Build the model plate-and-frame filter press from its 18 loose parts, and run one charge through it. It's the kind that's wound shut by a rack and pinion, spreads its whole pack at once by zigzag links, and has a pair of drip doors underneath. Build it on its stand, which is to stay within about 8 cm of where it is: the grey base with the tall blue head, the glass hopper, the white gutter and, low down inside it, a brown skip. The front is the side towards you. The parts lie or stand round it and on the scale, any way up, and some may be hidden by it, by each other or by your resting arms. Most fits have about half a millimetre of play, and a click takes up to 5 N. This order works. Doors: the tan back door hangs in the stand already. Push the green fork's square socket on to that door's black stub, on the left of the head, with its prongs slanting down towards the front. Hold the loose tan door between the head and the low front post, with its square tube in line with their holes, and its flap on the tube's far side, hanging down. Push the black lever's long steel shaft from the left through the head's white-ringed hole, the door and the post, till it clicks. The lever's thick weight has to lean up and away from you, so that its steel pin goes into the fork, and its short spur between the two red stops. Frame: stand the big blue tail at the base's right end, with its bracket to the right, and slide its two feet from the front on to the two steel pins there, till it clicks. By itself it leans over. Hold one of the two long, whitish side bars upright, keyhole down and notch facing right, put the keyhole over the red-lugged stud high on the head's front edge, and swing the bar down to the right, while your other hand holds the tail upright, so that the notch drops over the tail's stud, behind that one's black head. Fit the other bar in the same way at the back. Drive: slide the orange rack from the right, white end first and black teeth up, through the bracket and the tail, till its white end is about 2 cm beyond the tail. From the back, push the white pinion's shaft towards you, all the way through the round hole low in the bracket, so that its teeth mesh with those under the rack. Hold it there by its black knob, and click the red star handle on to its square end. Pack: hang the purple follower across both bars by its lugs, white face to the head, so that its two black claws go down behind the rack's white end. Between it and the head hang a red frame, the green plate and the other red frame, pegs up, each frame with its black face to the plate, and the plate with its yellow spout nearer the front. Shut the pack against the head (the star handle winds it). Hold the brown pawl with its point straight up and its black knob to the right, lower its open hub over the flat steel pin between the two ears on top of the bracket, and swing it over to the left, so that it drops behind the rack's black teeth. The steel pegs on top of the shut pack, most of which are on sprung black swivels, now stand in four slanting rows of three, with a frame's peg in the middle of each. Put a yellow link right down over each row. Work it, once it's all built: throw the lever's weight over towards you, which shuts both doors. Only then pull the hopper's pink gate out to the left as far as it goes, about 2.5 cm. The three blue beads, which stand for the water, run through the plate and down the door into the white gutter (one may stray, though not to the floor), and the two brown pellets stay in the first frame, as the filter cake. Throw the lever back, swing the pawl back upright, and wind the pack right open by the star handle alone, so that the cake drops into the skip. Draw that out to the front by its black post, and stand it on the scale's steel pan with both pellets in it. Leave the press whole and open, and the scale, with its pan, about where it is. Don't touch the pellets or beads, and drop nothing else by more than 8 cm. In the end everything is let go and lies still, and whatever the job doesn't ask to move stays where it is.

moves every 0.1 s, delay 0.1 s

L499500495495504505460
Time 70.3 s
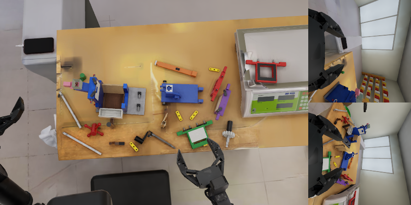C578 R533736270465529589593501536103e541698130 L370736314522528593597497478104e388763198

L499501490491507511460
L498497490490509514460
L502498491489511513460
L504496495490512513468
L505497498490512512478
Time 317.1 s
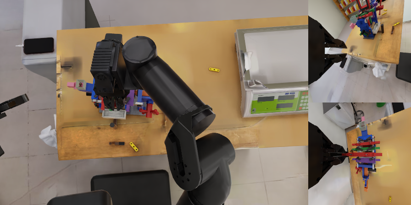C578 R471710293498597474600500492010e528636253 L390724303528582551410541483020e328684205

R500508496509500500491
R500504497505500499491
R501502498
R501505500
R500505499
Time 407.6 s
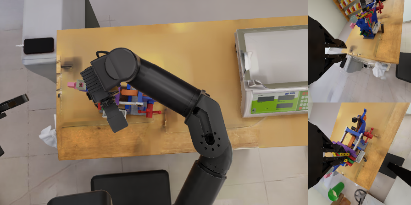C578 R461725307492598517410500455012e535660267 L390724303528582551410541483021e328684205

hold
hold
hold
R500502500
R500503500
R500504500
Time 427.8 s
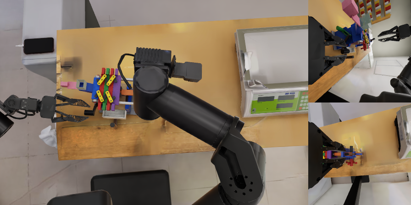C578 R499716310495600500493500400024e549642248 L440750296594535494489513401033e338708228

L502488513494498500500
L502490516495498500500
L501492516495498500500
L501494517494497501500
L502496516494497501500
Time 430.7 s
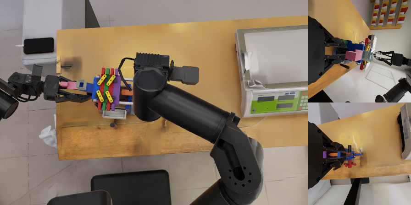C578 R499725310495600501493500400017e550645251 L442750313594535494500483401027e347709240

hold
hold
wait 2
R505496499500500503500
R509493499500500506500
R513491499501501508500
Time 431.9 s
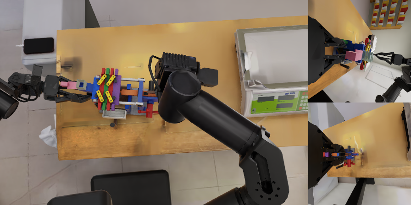C578 R506721310479598502493501400012e564651243 L442750313594535494500483401027e347709240

R516503498500501508500
R516505498500501507500
R515508498500501507500
R514510498500501507500
R509508499500500504500
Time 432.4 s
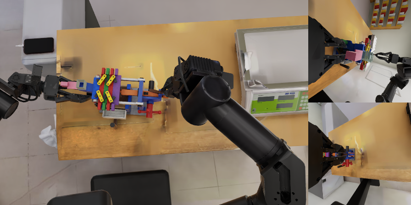C578 R513723309466594503493501400012e574659237 L442750313594535494500483401027e347709240

R507509499500500504500
R506510499500500504500
R507511498500501504500
R504508499
R503508499499500502500
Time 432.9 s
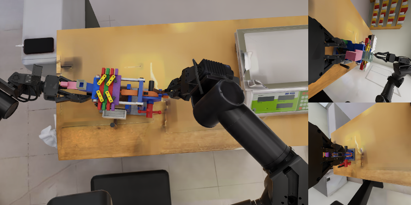C578 R516726309459591504493501400012e578664233 L442750313594535494500483401027e347709240

R503508499500500503500
R504509499500500503500
R503509499500500503500
R502508499
R502506499499501502514
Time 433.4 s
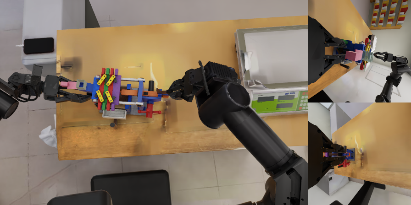C578 R517728309455589504493501400012e580667231 L442750313594535494500483401027e347709240

R501503499499500501510
R500500500500500500508
hold
hold
hold
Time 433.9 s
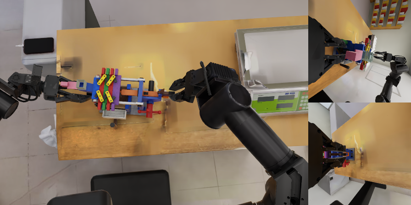C578 R517729309454589504493500400021e581669231 L442750313594535494500483401027e346709240

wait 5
R506490500 L489496501
R511479499 L478492502
R518472501502505503500 L469491502502497500500
R523471503504510505500 L467491500503494500500
R518479502503508505500 L476495498502494500500
R519482502504508506500 L483498492504491501473
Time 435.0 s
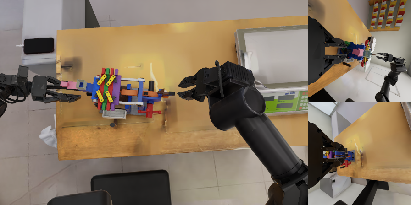C578 R525720309451587509485502401021e583670226 L431746313594535498504485401027e342707234

R527482503505512507500 L487497484506488502473
R523485502504511506500 L487498484504490501482
R522485502504510507500 L499499480504489502500
R528484503504511508500 L511501476505486503500
R524487503503510507500 L511500475503491502500
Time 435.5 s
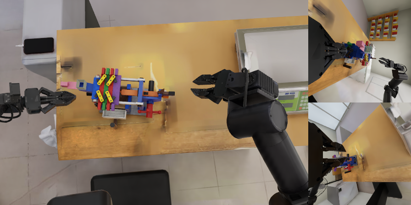C578 R537713311446581524467506406021e587678218 L428745307591537521524495403000e333703219

R521489503503509507500 L515503477502492503500
R523489503504509508500 L522503479503490504500
R526489504504510509500 L529502473504491503500
R524489503503510509500 L529503476504491503500
R523490503503510508500 L531504477503492504500
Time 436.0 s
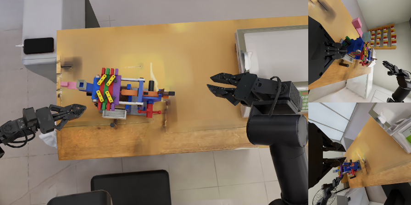C578 R548707312441571538451505413021e589687212 L439746297583540540542503409000e329700210

R523490503504510509500 L533503478503493504500
R514493502502506506500 L523500485502497501500
R511495502502505506500e501503492 L524501486502497502500e505515510
R512494502503507508500 L528503489504493504500e510521518
R517497501502510509500 L541500479504495502500
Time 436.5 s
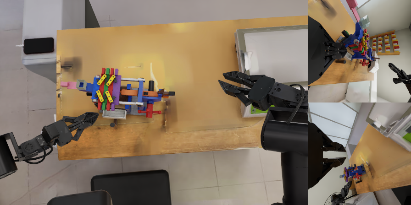C578 R556703314439562549439503421021e590691208 L450747291573543553553512416000e331704214

R510499500501506506500 L526500485
R503498500 L526500488503498502500
L529503493505493505500
L542500484505495504500
L529498488503498501500
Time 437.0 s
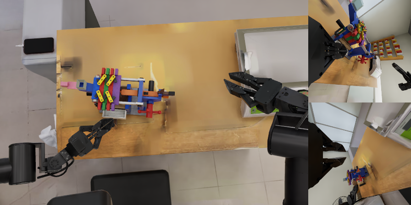C578 R560703314438557554434500425021e590694206 L464749287564543564561522424000e341715228

L529499492504498502500
L531503497507493505500
L541502492507495504500e560536532
L538502494506496504500e557532522
L530502499506495503500
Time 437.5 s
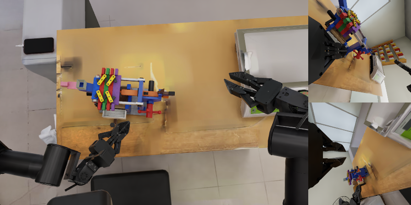C578 R560703314438557554434500425021e590694206 L479749285553540575566536434000e361727243

L525501502506496503500
L520503501504497503500
L512501500502498501500
L508502502502499501500e513512496
L505503505e510512494
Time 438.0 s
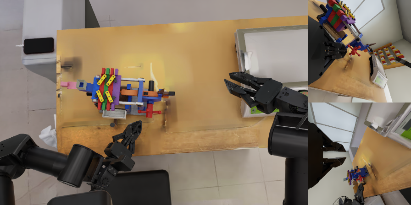C578 R560703314438557554434500425021e590694206 L488750286547536581568544441000e378734248

L506503505500499500500
L505502505501498500500
L504501505
L504502504501499501500
L504502505e507508495
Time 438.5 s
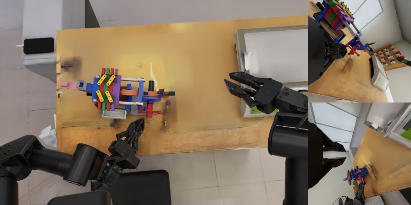C578 R560703314438557554434500425021e590694206 L490751289545535582568546443000e382737247

L503501504e506509493
hold
hold
hold
hold
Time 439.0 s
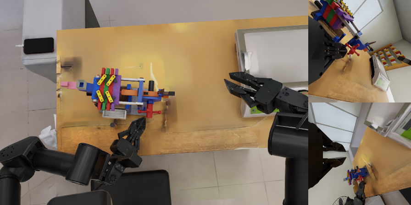C578 R560703314438557554434500425021e590694206 L491752290544535583568547444000e384739246

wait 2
L503502508501499500500
L506505516
L507507515
L507505513
L500498507e501502499
L493492503e496502497
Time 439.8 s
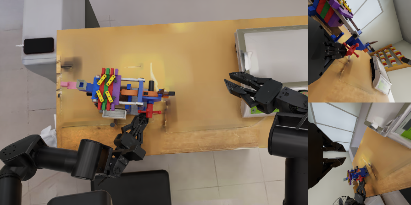C578 R560703314438557554434500425021e590694206 L494754296543535583568547445000e385739247

L491488501
L491488502
L493485503
L494483504
L497480505
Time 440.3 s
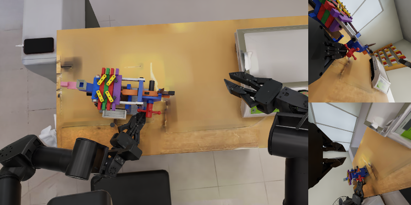C578 R560703314438557554434500425021e590694206 L491750295544536582568547443000e385739247

L500479505503498499500
L504478505503498499500e514503501
L506479504e516504501
L510485500
L512489499
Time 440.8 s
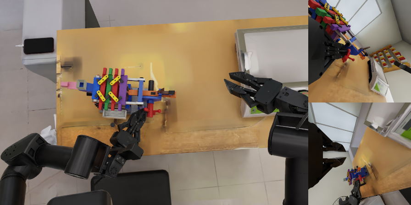C578 R560703314438557554434500425021e590694206 L492742297543534584569548445000e390739248

L514492498
L515492498
L514495498
L512498499
L510499499
